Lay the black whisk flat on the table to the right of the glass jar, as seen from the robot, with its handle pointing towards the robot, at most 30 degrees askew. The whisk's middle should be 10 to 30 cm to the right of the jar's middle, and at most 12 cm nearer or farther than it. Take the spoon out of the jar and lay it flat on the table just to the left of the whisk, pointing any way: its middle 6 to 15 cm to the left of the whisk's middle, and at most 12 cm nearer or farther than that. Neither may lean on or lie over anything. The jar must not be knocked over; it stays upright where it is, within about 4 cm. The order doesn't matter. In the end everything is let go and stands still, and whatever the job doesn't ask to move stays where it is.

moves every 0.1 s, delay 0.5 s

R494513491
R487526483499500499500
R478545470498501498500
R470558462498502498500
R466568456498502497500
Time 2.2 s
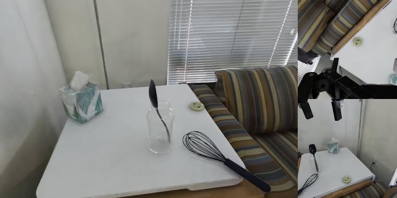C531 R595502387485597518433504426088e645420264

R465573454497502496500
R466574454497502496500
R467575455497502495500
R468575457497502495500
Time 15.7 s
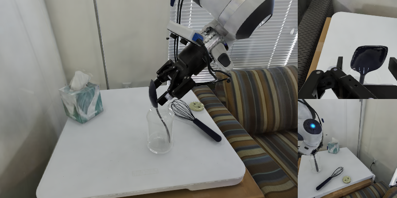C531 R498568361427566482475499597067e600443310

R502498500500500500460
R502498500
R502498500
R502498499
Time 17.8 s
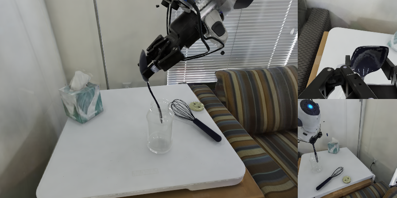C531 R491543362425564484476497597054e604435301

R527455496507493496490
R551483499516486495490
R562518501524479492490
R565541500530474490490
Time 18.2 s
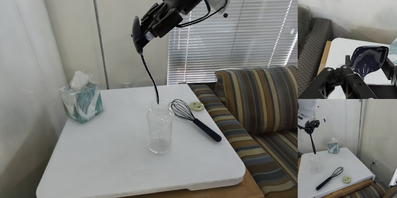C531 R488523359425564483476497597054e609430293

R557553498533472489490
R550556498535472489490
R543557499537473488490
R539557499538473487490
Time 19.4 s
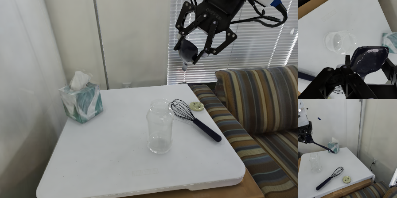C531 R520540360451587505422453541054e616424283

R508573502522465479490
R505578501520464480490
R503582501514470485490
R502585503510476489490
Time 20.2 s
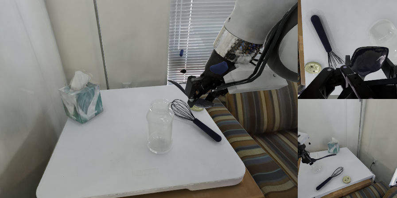C531 R532579359480593530408493461054e595436290

R491543503500496500490
R491537501500496500490
R492532500499497501490
R492529499
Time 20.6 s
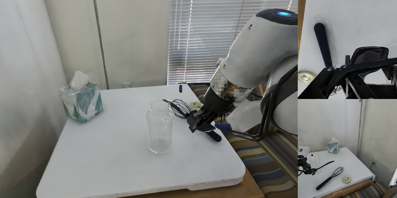C531 R535598360482593532412500452054e582448294

R493526498
R494524498
R494519497
R494516497
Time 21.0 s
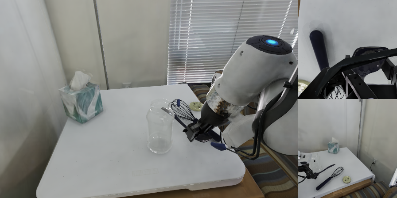C531 R534606361482593533413501450054e576455297

R495513496
R495512496
R495512496
R496512496
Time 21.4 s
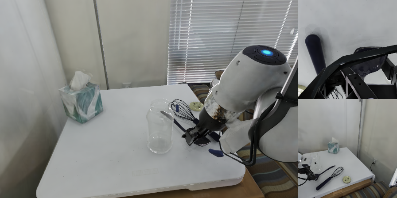C531 R534611362482593533414502449054e574459299

R496511497
R498508498
R498504499
hold
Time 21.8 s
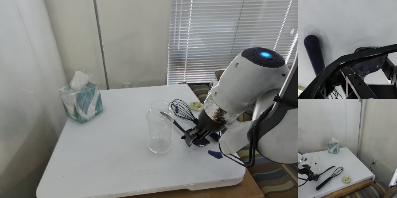C531 R534611362482593533414501449054e574461299

hold
R500498499
R501498499
R501498499
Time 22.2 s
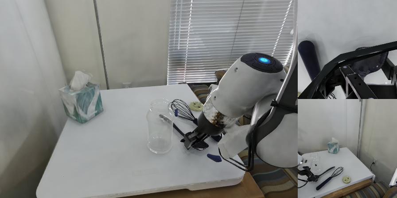C531 R533614361481593532414500449054e574462301

R501498499
R501498499
R501498499
R501498499
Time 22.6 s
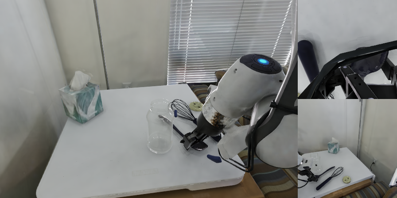C531 R532615361480593532414500448054e573463301

R501498499
R501498499500500500519
R501498499500500500519
R501498499500500500519
R502498499500500499512
R505486495
R508474491
R512454485
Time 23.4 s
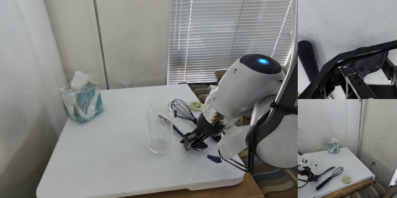C531 R532614361480593532414499448061e574463301

R515437480
R517432478
R518432477
R517442479
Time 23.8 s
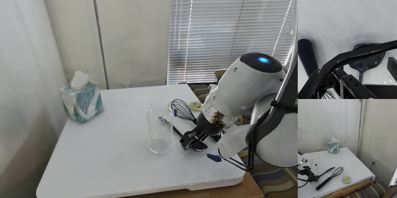C531 R532612361480593532414499449073e575460300

R517452482
R514470487
R511484492
R508495496
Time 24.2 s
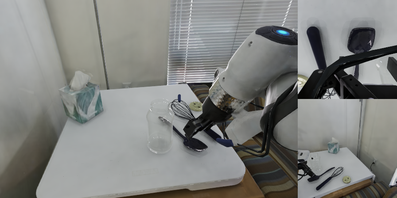C531 R533598358479592533414499449073e580449294

R506500499
R504501501
R503500501
hold
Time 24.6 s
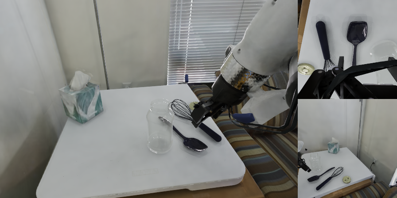C531 R536583353479592532414498449073e590437287

hold
hold
hold
hold
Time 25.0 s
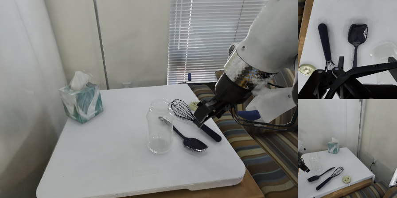C531 R537583353480593532414499449073e591436286

hold
hold
hold
hold
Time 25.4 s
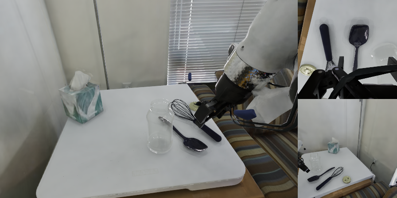C531 R538583352481593532414500448073e591436285

hold
hold
hold
hold
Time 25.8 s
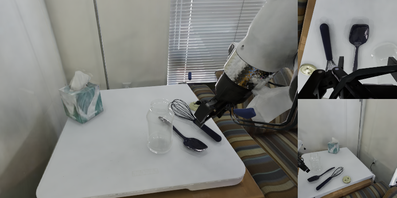C531 R538583353481593532414500448073e591436285

hold
hold
hold
hold
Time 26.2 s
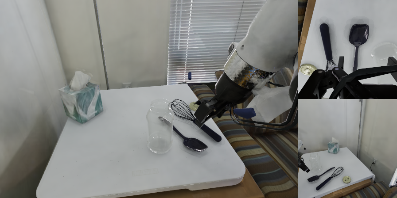C531 R538583353481593532414500448073e591436285

hold
hold
hold
hold
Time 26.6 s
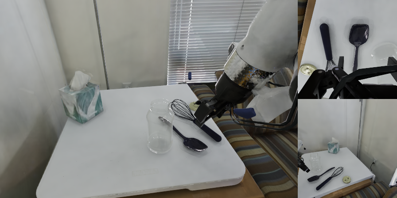C531 R538583353481593532414500448073e591436285

done
